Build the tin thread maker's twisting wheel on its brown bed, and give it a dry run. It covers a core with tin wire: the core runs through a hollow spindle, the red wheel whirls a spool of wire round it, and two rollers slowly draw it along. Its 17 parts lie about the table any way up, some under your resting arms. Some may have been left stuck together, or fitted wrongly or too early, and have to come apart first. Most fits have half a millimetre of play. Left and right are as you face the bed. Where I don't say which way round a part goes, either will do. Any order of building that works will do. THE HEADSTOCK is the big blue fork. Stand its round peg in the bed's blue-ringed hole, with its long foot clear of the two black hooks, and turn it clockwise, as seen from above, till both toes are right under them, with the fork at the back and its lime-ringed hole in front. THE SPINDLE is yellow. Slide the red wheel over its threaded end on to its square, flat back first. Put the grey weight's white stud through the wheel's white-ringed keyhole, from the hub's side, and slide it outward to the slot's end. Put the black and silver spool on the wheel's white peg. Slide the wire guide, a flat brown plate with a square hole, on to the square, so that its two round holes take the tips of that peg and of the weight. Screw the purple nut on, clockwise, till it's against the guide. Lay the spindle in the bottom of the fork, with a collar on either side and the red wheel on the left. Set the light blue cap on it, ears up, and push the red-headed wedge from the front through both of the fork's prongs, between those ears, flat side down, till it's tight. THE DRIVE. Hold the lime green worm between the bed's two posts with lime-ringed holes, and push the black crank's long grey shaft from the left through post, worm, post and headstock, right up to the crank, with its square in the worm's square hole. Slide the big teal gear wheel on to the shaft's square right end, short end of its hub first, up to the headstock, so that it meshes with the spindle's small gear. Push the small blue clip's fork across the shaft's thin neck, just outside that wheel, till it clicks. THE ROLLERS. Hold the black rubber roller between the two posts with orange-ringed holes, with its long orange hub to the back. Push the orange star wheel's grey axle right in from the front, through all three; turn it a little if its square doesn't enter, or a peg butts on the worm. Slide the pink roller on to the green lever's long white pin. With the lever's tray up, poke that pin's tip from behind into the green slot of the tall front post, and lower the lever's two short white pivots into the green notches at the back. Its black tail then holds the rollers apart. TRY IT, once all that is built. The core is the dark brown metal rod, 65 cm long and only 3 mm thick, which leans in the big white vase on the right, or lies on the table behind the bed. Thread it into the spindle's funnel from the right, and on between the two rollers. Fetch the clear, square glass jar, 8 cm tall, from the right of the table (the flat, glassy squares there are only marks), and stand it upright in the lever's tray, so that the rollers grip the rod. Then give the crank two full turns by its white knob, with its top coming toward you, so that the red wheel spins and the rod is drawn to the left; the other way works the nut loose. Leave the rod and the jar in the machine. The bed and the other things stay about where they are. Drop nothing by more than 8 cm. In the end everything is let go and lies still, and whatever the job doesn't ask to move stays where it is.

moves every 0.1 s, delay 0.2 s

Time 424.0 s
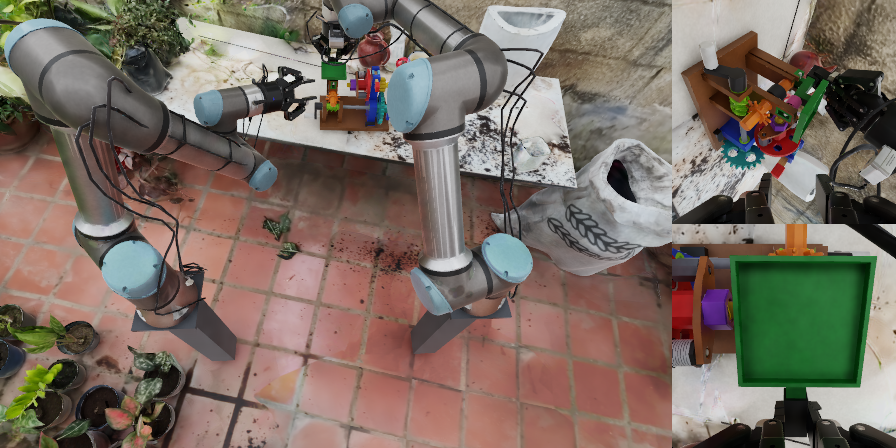C561 R506700513497598519400497497020 L495682461575530559491416554040

hold
R500500500500500500514
R500500500500500500514
R500500500500500500514
R500500500500500500514
R501499500501500500510
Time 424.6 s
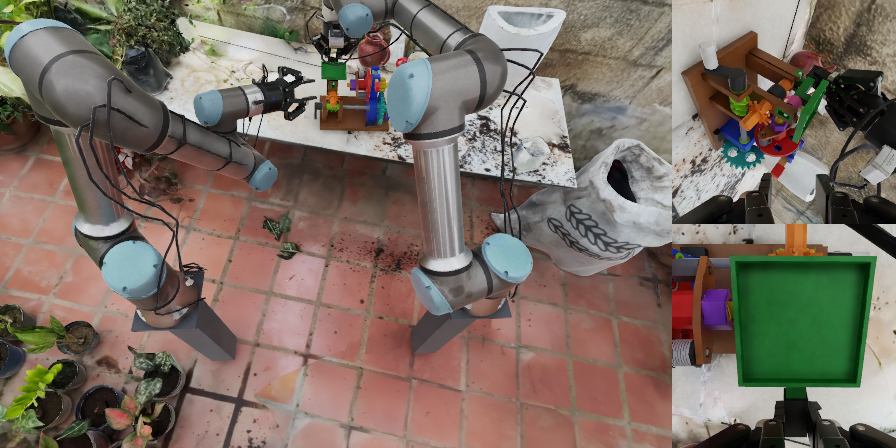C561 R506700513496598518400497497024 L495682461575530559491416554040

hold
hold
hold
R500497500
R500498500
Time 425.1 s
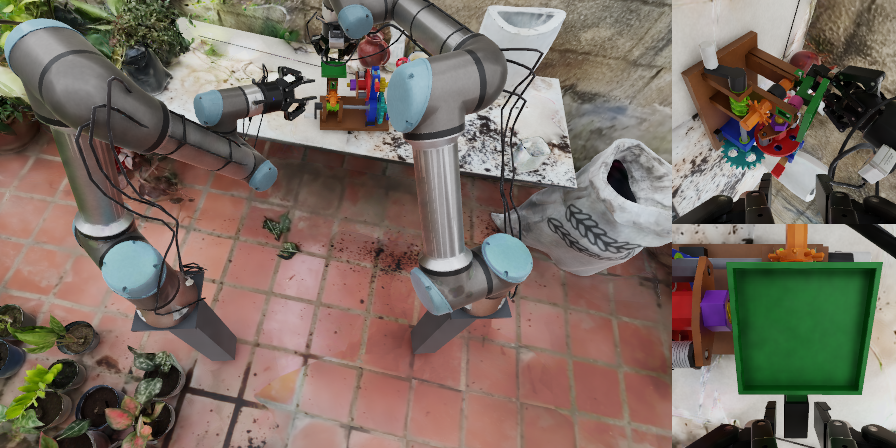C561 R506701513497598519400497497034 L495682461575530559491416554040

hold
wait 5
R500492499
R500484497
R501470497499504500490
R501458497499508501490
